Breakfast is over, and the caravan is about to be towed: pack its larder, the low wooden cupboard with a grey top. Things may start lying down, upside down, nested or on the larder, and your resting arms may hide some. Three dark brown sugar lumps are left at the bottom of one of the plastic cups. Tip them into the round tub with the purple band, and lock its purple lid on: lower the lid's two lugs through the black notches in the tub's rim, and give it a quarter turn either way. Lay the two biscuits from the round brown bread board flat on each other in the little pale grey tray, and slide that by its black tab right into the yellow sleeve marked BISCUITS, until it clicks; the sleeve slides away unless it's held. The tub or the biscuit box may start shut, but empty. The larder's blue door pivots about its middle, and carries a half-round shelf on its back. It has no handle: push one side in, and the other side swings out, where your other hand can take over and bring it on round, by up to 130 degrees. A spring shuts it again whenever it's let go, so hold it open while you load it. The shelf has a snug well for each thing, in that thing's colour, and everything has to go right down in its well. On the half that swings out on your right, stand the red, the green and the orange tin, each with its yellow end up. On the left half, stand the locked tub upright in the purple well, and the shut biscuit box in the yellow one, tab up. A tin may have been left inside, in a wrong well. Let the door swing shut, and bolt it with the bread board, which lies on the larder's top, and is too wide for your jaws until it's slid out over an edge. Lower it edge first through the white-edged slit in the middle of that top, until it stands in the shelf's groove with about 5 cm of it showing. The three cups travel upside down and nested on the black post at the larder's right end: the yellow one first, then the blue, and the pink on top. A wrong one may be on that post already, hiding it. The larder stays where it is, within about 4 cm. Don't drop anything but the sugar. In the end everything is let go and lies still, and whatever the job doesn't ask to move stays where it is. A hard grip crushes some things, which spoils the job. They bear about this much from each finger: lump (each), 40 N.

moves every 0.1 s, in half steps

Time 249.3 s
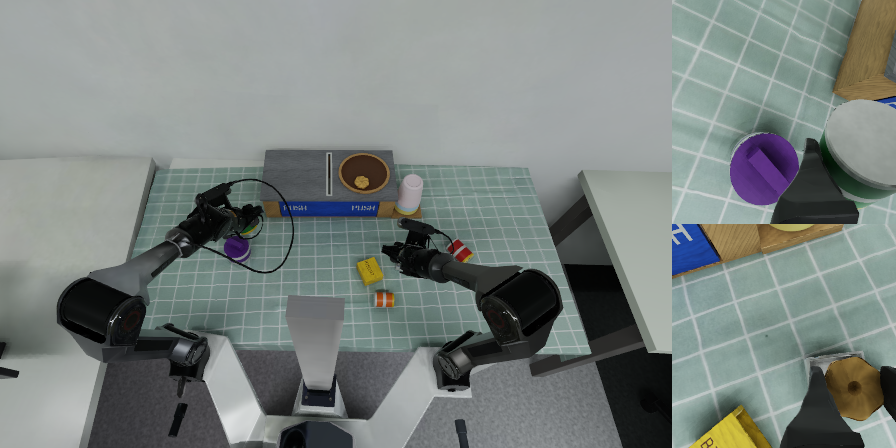C558 R553722359515584552595502469039 L446707373505585553590473535050

L542488460485492489490
L543490458483490490490
L550490450480490489490
L561488439476488484490
L544492455482490488490
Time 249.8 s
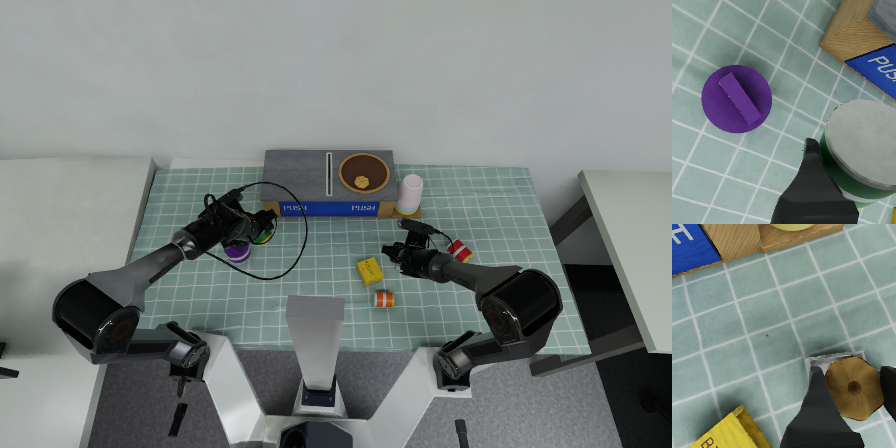C558 R553722359515584552595502470039 L458704363510590542583469546050

L550502459480488489490
L561508459477486486490
L550510465480490489490
L555520466476488489490
L562528463472488486490
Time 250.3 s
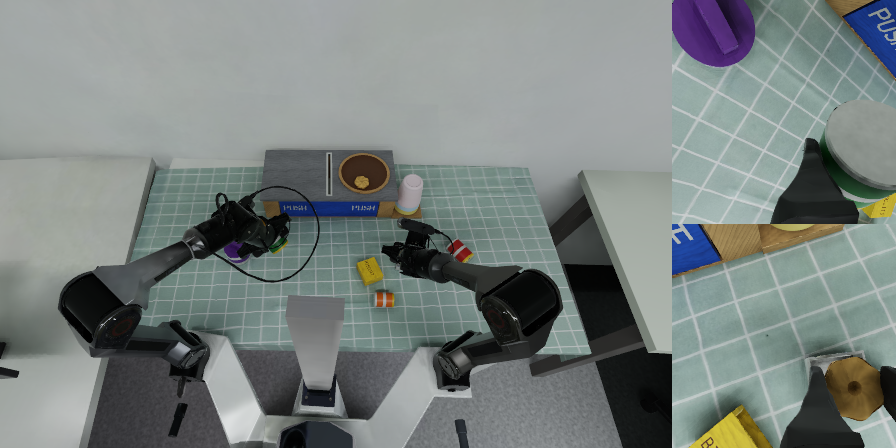C558 R553722359515584552595502470039 L468703357515593534577467555050

L554526468476490489490
L548524471478490490490
L543522473479492492490
L545524474478492490490
L547526471478492490490
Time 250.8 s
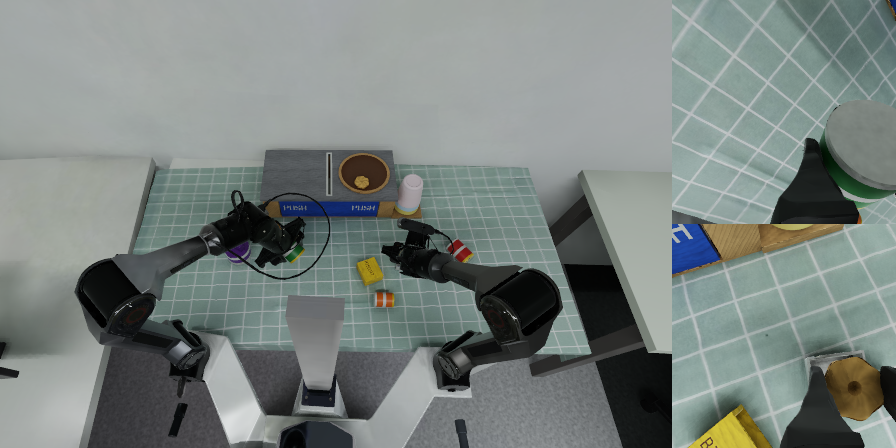C558 R553723359515584552595502470039 L479707351522595521569469565050

L550526470476490491490
L553526471477490488490
L555526472477488486490
L558526473477488486490
L561526474477486486490
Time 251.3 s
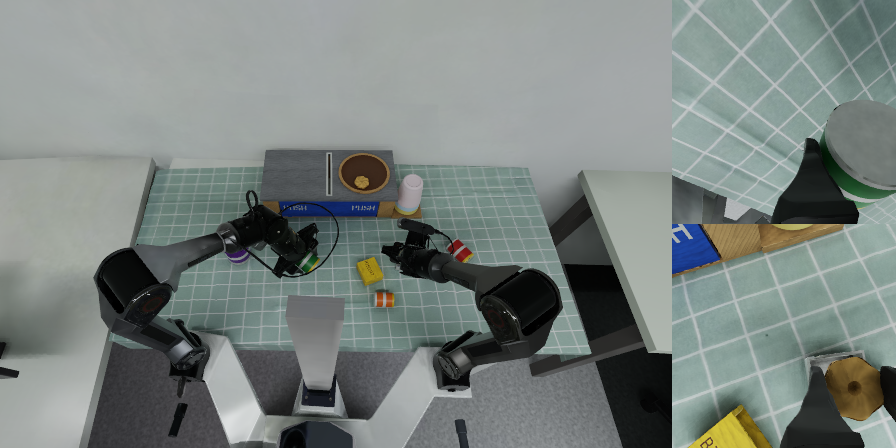C558 R553723359515584552595502470039 L489711346529595509561474575050

L561526474475486487490
L561526474475486487490
L561528474475484487490
L561528474475484487490
L560526472476482489490
